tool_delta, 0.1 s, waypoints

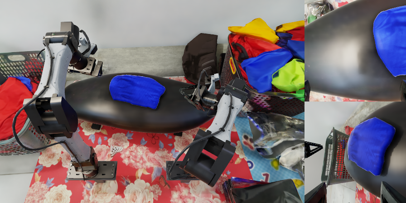R 135 622 438, -77 33 55, 46 88 10, 59. L -272 617 550, 8 94 33, 97 0 -23, 98. Camera 1046, 0 84 54, 100 0 0

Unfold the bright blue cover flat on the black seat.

done
